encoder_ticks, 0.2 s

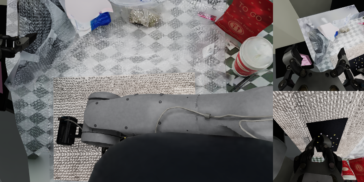R joints -10 -99 -23 -79 -13 5 69, 250 110 46, -3 0 -100, 100 0 -3, 13. L joints 83 -84 -118 -117 61 -34 -69, 458 355 235, 80 -20 -57, -26 -97 -2, 121. Camera 169 37 1024, 20 2 -98, 10 -100 0
1929,927,1783,1150,1901,2106,2837,13,2994,1097,710,713,2741,1661,1266,121

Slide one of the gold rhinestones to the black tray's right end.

1937,923,1772,1150,1910,2110,2829,14,2994,1097,710,713,2741,1661,1266,121
